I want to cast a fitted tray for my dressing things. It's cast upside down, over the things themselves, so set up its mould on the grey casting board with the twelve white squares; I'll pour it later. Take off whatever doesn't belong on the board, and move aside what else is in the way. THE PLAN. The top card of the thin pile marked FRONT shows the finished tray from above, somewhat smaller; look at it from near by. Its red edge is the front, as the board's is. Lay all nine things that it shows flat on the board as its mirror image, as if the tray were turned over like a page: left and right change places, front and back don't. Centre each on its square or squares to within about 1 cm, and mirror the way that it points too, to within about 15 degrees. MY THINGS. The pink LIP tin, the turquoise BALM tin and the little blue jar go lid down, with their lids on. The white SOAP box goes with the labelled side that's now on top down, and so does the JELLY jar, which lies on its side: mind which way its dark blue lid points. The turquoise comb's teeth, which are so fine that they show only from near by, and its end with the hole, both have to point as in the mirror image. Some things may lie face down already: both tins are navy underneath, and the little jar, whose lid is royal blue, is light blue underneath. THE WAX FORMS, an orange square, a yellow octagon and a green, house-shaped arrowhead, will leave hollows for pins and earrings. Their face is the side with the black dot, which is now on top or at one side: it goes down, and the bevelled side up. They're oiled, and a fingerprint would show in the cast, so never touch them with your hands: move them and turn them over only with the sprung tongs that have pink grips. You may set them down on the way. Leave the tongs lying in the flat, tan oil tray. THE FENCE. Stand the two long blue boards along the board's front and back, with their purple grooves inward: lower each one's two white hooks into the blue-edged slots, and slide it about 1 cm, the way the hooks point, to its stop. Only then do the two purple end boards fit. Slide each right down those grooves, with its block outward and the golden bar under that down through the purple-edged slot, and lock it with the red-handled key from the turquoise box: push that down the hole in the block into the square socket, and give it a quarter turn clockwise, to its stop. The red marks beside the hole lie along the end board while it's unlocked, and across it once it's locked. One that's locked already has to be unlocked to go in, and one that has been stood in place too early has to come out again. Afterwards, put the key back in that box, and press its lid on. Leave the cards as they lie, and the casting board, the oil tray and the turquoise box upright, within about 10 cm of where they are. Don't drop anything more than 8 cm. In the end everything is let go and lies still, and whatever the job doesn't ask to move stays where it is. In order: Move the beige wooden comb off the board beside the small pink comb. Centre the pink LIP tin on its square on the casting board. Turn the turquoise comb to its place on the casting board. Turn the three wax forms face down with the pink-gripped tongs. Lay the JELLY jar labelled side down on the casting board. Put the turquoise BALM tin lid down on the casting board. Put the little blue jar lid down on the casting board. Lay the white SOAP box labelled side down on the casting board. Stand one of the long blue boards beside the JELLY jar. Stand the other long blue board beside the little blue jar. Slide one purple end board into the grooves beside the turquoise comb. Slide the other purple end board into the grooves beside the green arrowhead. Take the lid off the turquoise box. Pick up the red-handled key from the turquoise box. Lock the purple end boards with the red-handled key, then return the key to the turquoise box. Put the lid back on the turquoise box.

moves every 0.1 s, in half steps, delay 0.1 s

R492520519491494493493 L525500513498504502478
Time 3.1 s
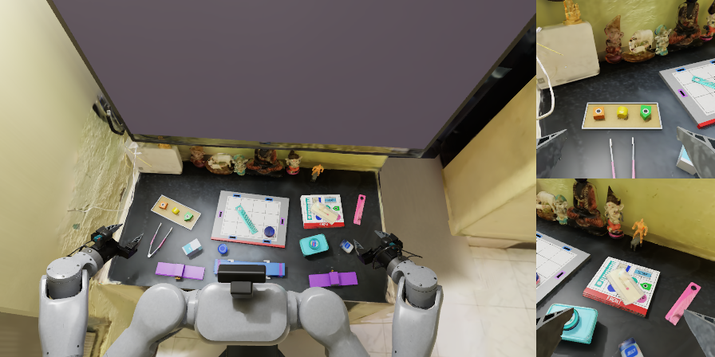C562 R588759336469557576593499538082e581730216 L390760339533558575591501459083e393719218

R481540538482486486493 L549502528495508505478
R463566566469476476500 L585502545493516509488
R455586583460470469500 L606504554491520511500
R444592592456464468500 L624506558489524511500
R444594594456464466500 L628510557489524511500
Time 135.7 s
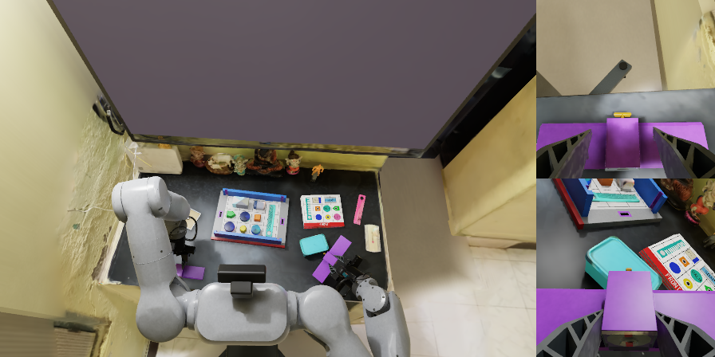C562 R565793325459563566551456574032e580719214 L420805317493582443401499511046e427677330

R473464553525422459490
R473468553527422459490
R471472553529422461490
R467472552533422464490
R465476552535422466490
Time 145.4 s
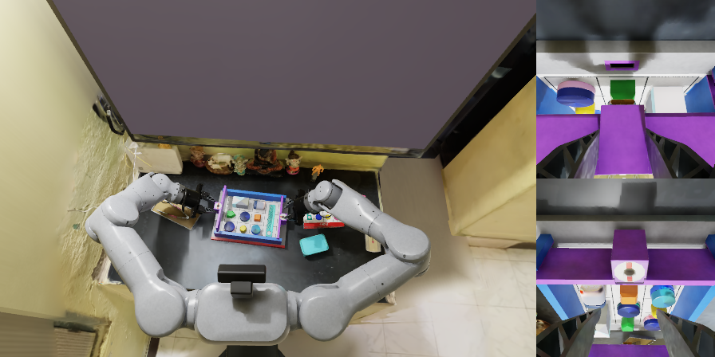C562 R522794369443582506488499401041e599707307 L456801377581558490511501599032e397708328

hold
hold
L500518500
L500536500
L501536496
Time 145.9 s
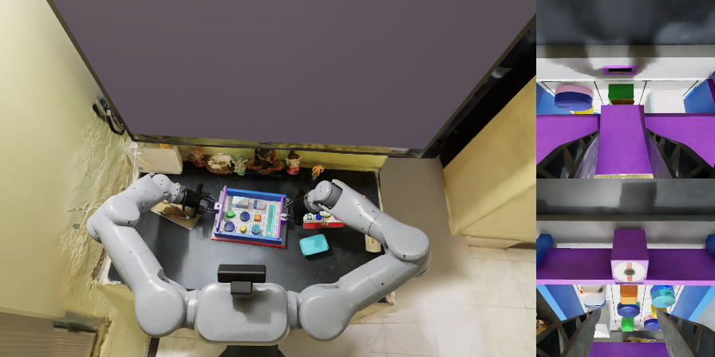C562 R522794369443582506488499401041e599707307 L456803378581558491511500599032e397709329

L500528498
L500520500
L500516498
L500514500
L500514500
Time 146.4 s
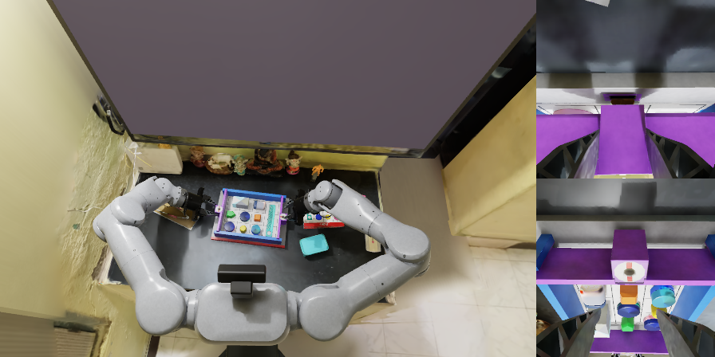C562 R522794369443582506488499401041e599707307 L456809377581558491511501599032e399714331

L500514498
L500514498
L500508500
hold
hold
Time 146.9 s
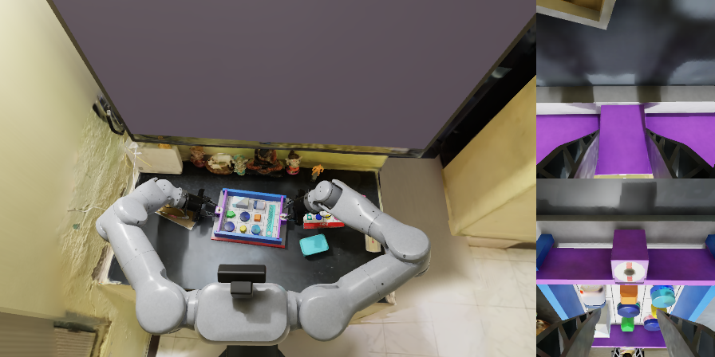C562 R522794369443582506488499401041e599707307 L456811377581558490511501599032e400716331

hold
hold
R521504480502492488540 L500500498500500500514
R541508459503484474540 L500500498500500500510
R567510434503474458527 L500482498500500500506
R585512416505468448509 L498462500
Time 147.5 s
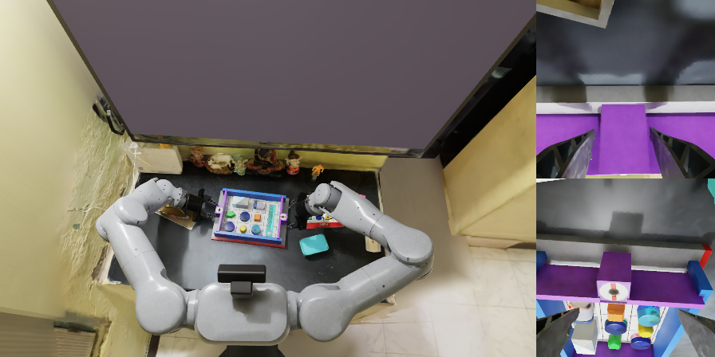C562 R528796363455590502497501400076e600706304 L456811377581558490511501599041e399715331

R585508414505466448500 L498442504
R583508416504468450500 L498436502
R560504439505476462500 L498444502
R538502456503484476500 L498458500
R519500480502492488500 L498478498
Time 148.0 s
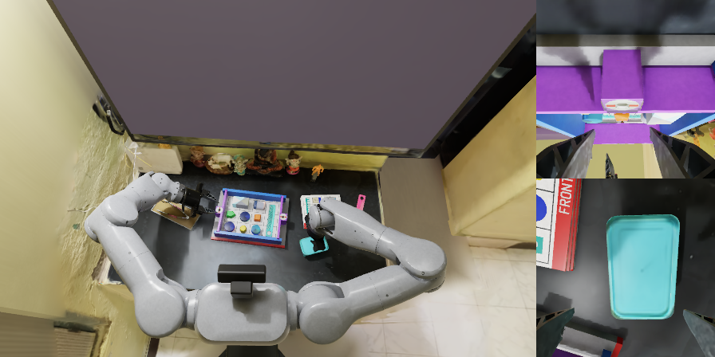C562 R549799344497600499524500403081e603701296 L456798377581558491511501599041e397707328

R503500492e498490500 L498492500
hold
hold
hold
hold
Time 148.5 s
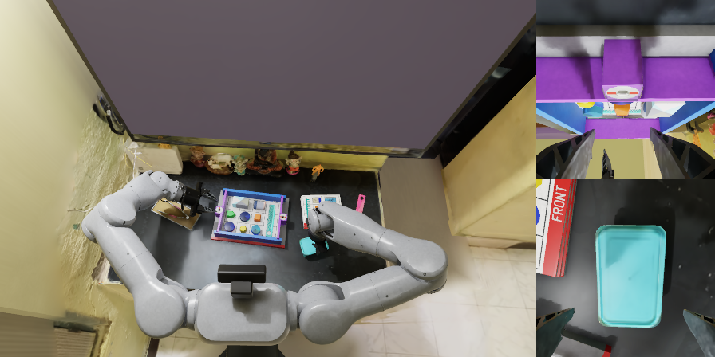C562 R550799342500600500526500403081e602700296 L456796377581558491511500599041e396705327

R500522498
R500542498
R503552494
R503554494e483498536
R501540494e484492530
R504524497
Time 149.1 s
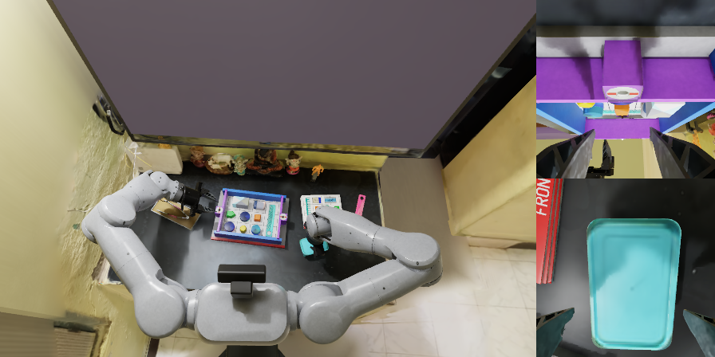C562 R549809342499600500526500403081e601700301 L456796377581558491511500599041e396705327

R502510500500500498475
R502504500500500500475
R502500500500500500485
R502500500500500500490
R502500500500500500490
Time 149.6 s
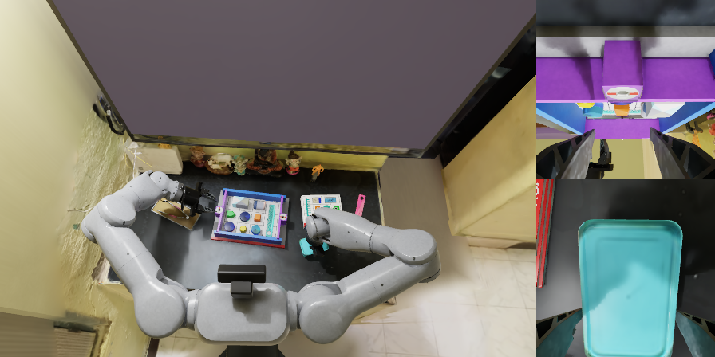C562 R550811341500600500526500403067e600700302 L456796377581558491511500599041e396704327

R502500500500500500490
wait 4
R510494497 L519482490485488504540
R521488495 L536464482473476507540
R535490490 L564436472457460507527
R546496488e513488457 L579424464442446511508
R533504492e503482478 L594418456436442510500
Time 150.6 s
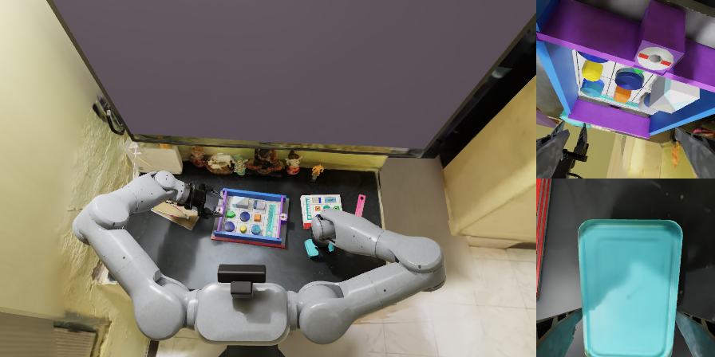C562 R556810340500600499527499404067e602700297 L464789374579561495485527595081e395695323

R518506500 L597422454436440510500
R508504503 L599440448435438506500
L597454452439440502500
Re488478515 L559478461464468501500
Re486474518 L559490465466468500500
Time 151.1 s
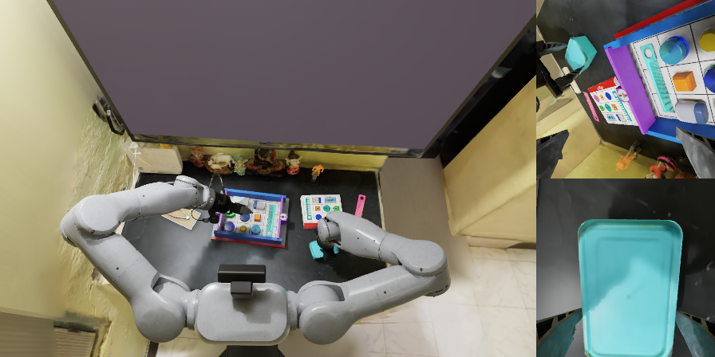C562 R559811339500600499526500403067e602698295 L487774364576565503440568543081e397681317

L543498479472468500500
L559500465466466500500e517496512
L543500477472470498500e511502509
Re488482513 L562504459460464495500
Re486480514 L582510460441438490500
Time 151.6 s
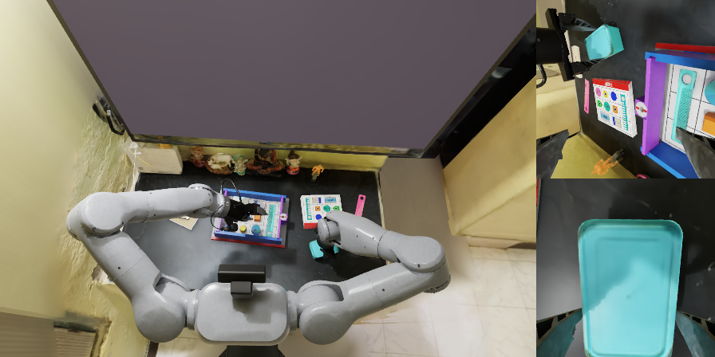C562 R559811339500600500526500403067e601695296 L499773359575565509435576499081e402680320

L600520442433436485500
L598528440434438484500
L598544442432440479500e534590567
L600556440430442477500e538622569
L596578440429444475500
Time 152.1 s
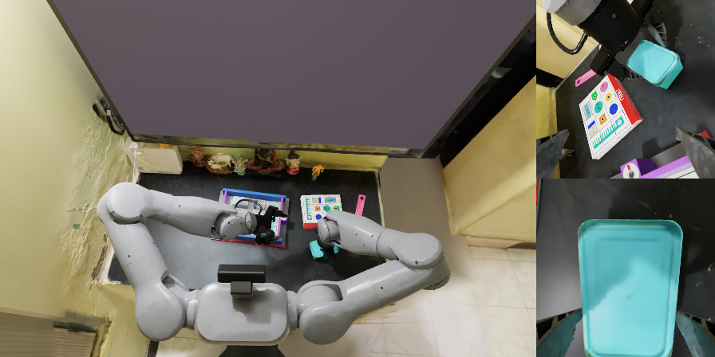C562 R559811339500600500526500403067e600693298 L523779349577561519472559424081e412692332

Re491488509 L596588444431448473500
Re491488509 L587600447433452473500
L585600450437454474500
L561596463458470483500
L543590475477486491500e536600482
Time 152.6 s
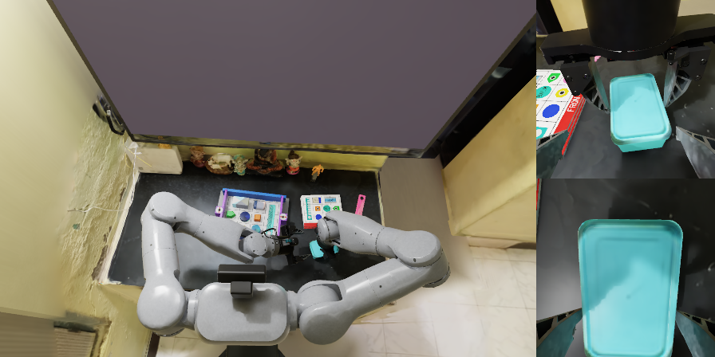C562 R559811339500600500526500403067e599692299 L545801339581554523522508403081e424728341

L529578494490494497500e530570484
L525566497
L526542501
L528528502
L520510499498502500465
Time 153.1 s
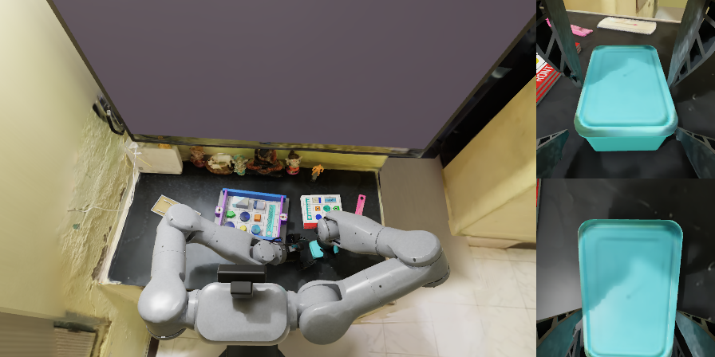C562 R559811339500600500526500403067e598691299 L552817338582553523526501404081e432743338

L508502497498500500465
L504500499500500500479
L502500498500500500488
L502498498500500500488
L502498498500500500488
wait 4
R498496498
R498490498
